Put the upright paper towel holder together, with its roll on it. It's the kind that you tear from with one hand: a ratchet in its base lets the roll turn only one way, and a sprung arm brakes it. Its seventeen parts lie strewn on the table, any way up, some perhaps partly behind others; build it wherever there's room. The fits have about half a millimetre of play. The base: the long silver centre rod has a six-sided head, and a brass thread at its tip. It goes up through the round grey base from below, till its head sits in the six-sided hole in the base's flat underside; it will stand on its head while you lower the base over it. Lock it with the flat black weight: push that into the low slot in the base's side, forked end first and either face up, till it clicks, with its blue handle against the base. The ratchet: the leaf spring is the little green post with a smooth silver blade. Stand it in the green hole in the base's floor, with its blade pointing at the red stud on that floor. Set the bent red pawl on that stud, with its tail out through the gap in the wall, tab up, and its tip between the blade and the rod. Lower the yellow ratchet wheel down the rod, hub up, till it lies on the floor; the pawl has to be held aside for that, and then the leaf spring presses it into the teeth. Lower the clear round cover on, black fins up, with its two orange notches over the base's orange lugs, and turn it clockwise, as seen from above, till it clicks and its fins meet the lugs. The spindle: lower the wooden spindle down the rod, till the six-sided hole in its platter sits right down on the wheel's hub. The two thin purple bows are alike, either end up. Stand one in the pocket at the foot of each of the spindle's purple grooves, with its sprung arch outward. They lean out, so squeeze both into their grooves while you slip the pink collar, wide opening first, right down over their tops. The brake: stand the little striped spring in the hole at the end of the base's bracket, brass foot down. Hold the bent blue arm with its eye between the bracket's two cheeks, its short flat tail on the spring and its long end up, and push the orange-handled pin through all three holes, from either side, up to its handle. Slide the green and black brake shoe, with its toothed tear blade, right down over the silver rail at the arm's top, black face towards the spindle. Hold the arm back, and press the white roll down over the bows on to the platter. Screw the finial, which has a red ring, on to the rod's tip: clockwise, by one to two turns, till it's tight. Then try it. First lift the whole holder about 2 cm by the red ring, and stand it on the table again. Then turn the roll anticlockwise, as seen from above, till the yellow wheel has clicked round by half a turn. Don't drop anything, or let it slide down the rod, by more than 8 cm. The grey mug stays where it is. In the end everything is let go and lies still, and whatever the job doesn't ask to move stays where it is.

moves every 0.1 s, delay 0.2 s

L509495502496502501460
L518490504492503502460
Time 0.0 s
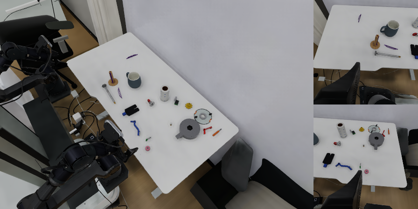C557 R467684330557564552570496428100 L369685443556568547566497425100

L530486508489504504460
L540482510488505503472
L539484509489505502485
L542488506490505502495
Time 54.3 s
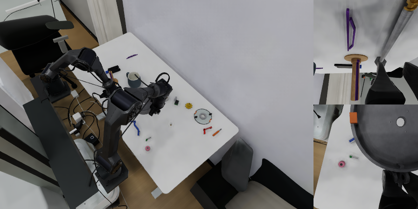C557 R493724389484598509551500586022 L413761448461571558417499445034

L499513505499498497500
L499512504498499498500
L500510503498499498500
L500510504499499498500
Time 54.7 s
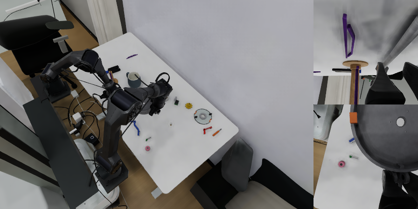C557 R493724389484598509551500586022 L412765450461572558417500445034

L499509504499498497500
L499509504499498497500
L500507503499498497500
L501505501
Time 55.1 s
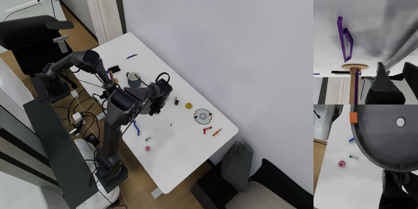C557 R493724389484598509551500586022 L412767451461572558417500445034

L502504500
L502504500
L502503500
L502503499
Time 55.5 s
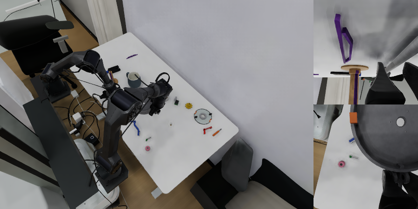C557 R493724389484598509551500586022 L411768452462572558417500444034

L502503499
hold
hold
L500500500500500500466
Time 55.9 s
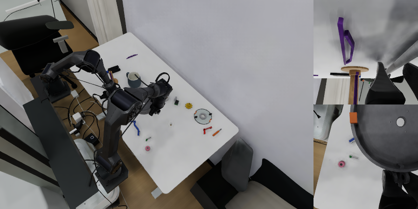C557 R493724389484598509551500586022 L412768452462573557417501444034

L500500500500500500466
L500500500500500500480
L500500500500500500491
L500500500500500500491
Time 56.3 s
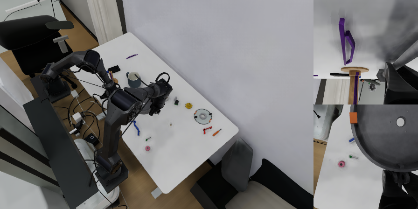C557 R493724389484598509551500586022 L412768452462573557418501443010

L500500500500500500491
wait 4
L500493499
L501486497499500499491
L506477487494497493491
L513469478490494487491
L523466464484490477491
L529466454479487471491
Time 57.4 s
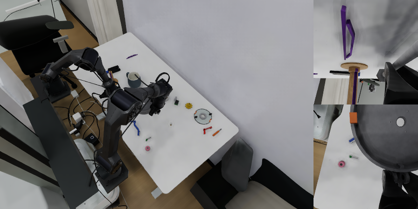C557 R493724389484598509551500586022 L413764449465577553420504441010

L534464448477486467491
L537461447476485466491
L537456449476486466491
L537452452476486466491
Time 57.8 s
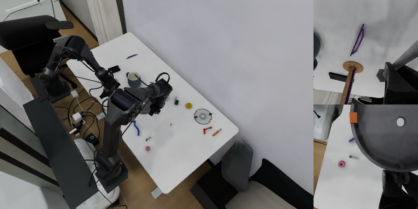C557 R493724389484598509551500586022 L422753435487595529432513428010

L536458455476486468491
L535465456476486469491
L535485456475485470491
L535500457474484471491
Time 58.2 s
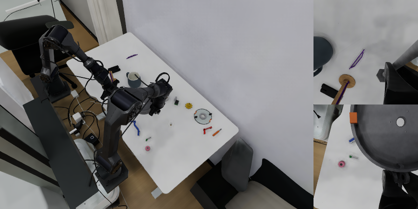C557 R493724389484598509551500586022 L432741422517598506449514415010

L534511465474482471491
L533516474475480471491
L530512493482478470491
L528506509488476469491
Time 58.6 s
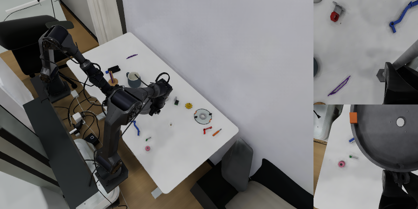C557 R493724389484598509551500586022 L440746411545588487469502405010

L523498520495478471491
L519493525499480474491
L514490518501488482491
L510490509501494489491
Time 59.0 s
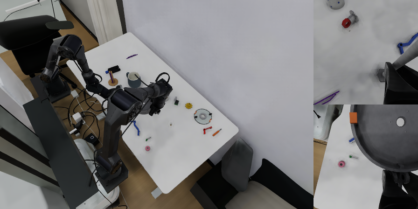C557 R493724389484598509551500586022 L446750415570571494494498400010

L507492502501498494491
L505493499501500496491
L504494499500500497491
L504494499500500497491
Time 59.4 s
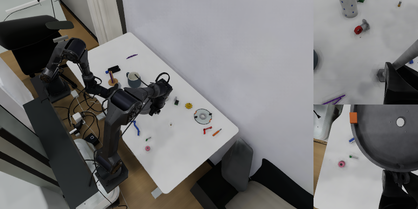C557 R493724389484598509551500586022 L447749417575566498499499400010

L504495499
L503496499
L502497499
L502498500
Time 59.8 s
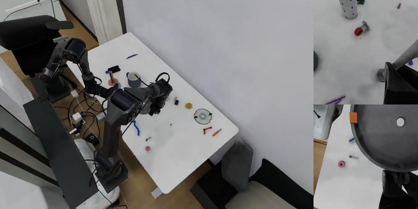C557 R493724389484598509551500586022 L448749417576565498499499400010

L501498500
L501498500
hold
hold
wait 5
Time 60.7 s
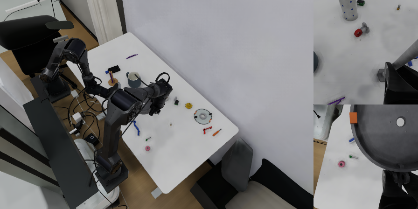C557 R493724389484598509551500586022 L448748417576564498499499400010

hold
L500506500
L500510501501501500491
L501511501
L501512501
L502511500
L502511500
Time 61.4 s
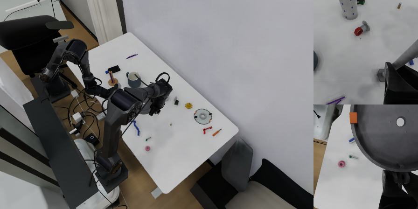C557 R493724389484598509551500586022 L448750417576565498499499400010

L502511500501501500491
L502511500
L502510500
L502508500
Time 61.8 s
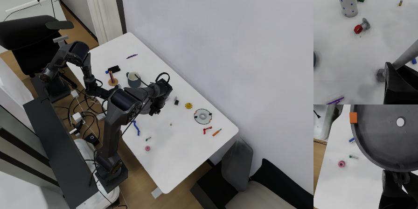C557 R493724389484598509551500586022 L448753417576565499498500400010

L502506500
L501505500
L500506500
L500506500
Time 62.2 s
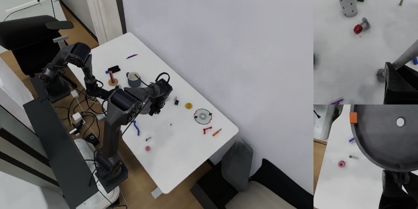C557 R493724389484598509551500586022 L449753417577564499498500400010

L499505501
L498505500
L497505500
L497505500
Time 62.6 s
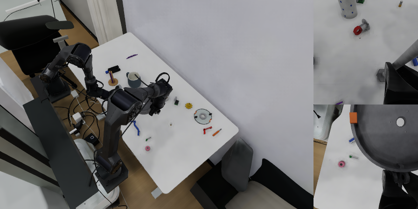C557 R493724389484598509551500586022 L449753417578563498498500400010

L497504500
L499502500500500501491
L501500500500500500491
L500500500500500500524
L500500500500500500524
L500500500500500500518
L501498500
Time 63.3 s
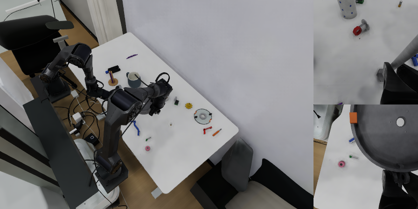C557 R493724389484598509551500586022 L449754417577563498497500400030

L501497501
L501497501
L501497500
L501497500
L501497500
L501497500
L501498500
L501498500
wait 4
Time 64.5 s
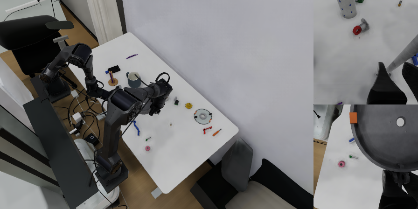C557 R493724389484598509551500586022 L449754417578563498497500400032

hold
R491495510 L496497500
R482490520501499499490 L492493499
R467486532502499499490 L484488499
R457484537 L476485499501501500500
R450494537 L467487492504508501500
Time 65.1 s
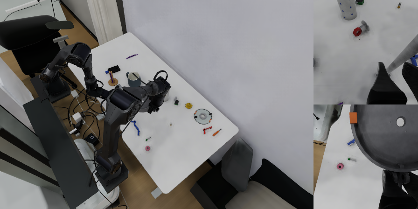C557 R488722394484598510550499587022 L448752417578563498497500400032

R447504534 L462490485508514502500
R453513525499502500490 L456496476512524504500
R461518520 L453501469516531505500
R479512513 L458503471515531504500
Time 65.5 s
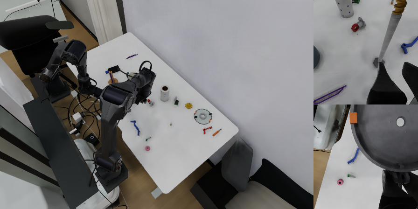C557 R470722405483598509549501587022 L437748414575565493486506401032

R493506507 L464504474513528503500
R502501503 L478502484507517501500
R503501501 L488500491503509500500
R503501501 L495500496501504500500
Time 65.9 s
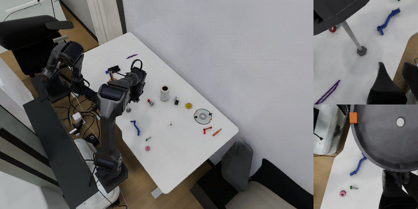C557 R464725408483598509550501586022 L425749406568571481456519412032

R503500501 L496501498
R502500501 L496501498
L496501499
L497501499
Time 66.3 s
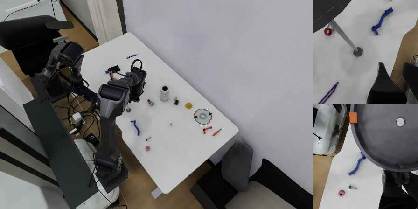C557 R464725408484598509550500587022 L424749406568570480455519413032

L498501499
hold
hold
hold
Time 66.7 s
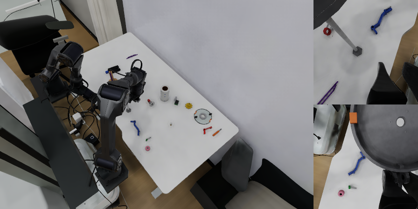C557 R465725408485598509550500586022 L424749406568570480454519413032

hold
R501503500
R501506499
R501508499
R501510499500500501490
R501511499
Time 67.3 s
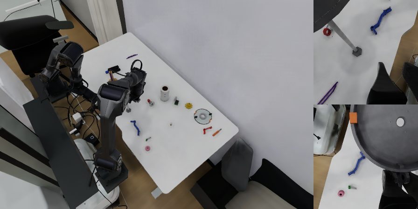C557 R465726408485598510551499586022 L424749405568570479454519413032

R501508499
R500508499
R500508500
R500506500
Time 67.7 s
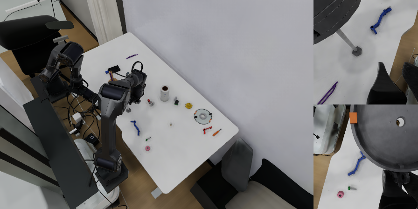C557 R465729407485598509550499586022 L424749405568571479454519414032

R500504500
R499502500
hold
hold
